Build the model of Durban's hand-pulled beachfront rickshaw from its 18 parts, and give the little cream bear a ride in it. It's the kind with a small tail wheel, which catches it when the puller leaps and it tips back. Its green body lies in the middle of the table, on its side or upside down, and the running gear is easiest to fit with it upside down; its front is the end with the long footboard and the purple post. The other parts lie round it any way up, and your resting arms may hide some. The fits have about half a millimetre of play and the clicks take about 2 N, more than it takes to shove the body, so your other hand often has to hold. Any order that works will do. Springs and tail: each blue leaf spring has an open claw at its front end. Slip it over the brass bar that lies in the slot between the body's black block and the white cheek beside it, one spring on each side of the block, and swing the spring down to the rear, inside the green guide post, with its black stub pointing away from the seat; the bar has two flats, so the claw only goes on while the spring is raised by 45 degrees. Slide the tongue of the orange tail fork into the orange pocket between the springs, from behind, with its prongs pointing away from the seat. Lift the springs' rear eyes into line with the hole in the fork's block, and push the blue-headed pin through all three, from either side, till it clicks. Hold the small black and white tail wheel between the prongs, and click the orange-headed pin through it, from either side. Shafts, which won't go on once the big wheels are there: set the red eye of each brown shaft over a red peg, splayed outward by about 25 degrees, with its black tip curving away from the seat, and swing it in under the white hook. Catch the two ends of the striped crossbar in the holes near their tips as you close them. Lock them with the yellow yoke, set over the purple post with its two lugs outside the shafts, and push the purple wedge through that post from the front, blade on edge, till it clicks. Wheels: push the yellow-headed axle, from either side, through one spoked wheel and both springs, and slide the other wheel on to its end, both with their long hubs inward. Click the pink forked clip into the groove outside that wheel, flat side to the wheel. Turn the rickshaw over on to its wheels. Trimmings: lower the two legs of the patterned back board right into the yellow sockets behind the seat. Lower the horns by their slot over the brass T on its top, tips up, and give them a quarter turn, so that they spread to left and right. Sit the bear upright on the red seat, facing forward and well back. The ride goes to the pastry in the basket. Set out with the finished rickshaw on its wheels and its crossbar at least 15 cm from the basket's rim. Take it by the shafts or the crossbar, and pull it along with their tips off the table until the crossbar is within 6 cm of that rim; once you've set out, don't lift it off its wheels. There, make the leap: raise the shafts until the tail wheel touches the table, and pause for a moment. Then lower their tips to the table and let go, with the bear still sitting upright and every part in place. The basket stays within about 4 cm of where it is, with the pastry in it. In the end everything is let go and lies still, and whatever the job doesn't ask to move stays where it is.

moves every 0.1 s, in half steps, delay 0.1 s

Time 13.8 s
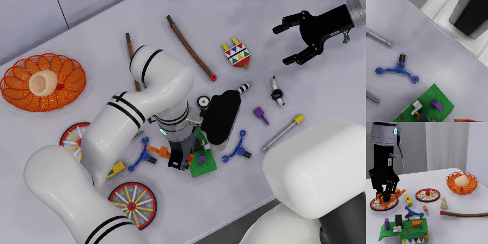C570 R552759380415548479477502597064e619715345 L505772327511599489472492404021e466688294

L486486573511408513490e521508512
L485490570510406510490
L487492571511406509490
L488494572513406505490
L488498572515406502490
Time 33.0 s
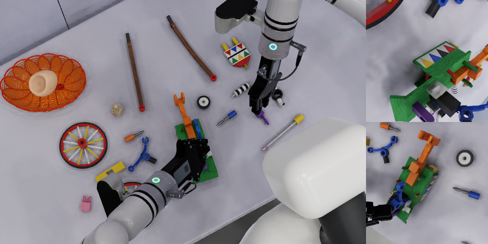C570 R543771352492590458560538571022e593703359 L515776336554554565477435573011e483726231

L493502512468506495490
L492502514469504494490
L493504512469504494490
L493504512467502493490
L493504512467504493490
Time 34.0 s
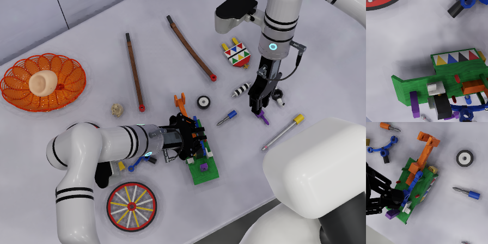C570 R543771352492590458560538571022e593703359 L514779341565570529475484595010e467716265

L494504506480496495490
L494506506480496495490
L497504505488498497490
hold
hold
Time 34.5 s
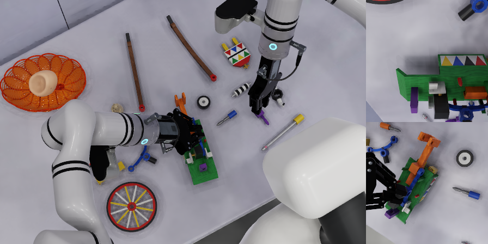C570 R543771352492590458560538571022e593703359 L513780342567571521471499596010e467712274

hold
hold
L497500501502500501514
L497500501502500501510
L492492498500500500507
L487482495
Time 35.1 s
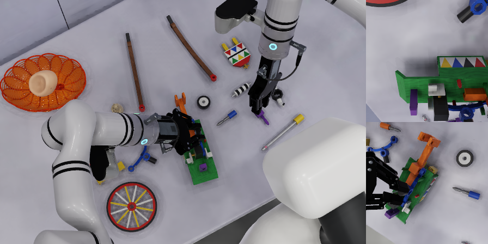C570 R543771352492590458560538571022e593703359 L512780342567571521471499596019e467712274

L476472493
L470466492
L469488486506512517500
L471512483510522534500
L465534477510536550500
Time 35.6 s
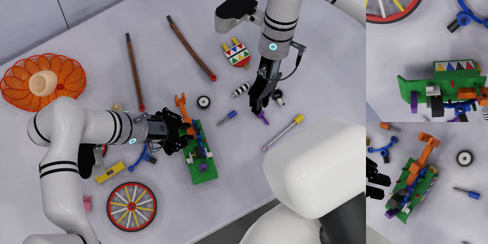C570 R543771352492590458560538571022e593703359 L506776340562576519477494597019e463709273

L454542476512546560500
L453540477510554563500
L453540477503556562500
L458534480497552554500
L469528482496546544500
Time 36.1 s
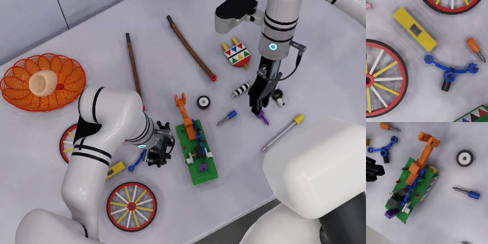C570 R543771352492590458560538571022e593703359 L495786334522597506525489596019e463705278

L478520487495534532500e527500529
L485514489493526524500e524504523
L495508493496514511500
L502502497
hold
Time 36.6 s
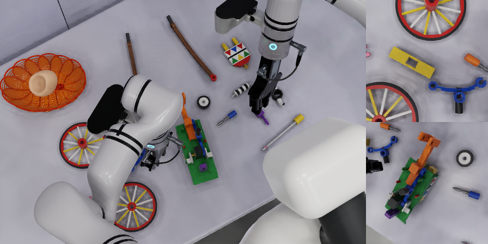C570 R543771352492590458560538571022e593703359 L491790332501600500548500588019e468704285

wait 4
L488528505
L476556509
L483554506
L501534503
L505516503
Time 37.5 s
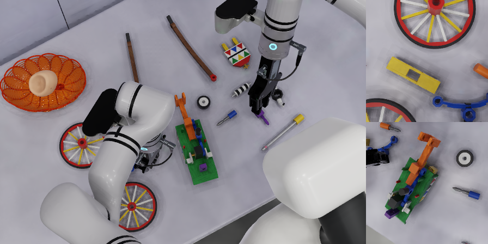C570 R543771352492590458560538571022e593703359 L487799333501600499549500587019e469706284

L502506501
L502502501
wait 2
L502502501
L500502500500498500481
L500502500499498502481
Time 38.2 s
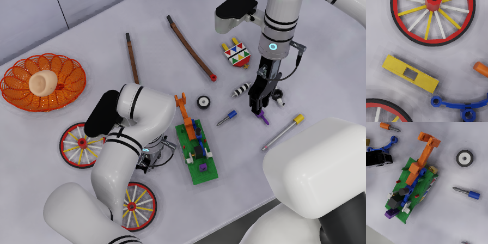C570 R543771352492590458560538571022e593703359 L488800333501600499548500587015e470707285

L500502500500500500490
L500502500500500500491
L500500500500500500491
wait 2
R473496487501518505500 L502496497
R446492473500534512500 L503492495
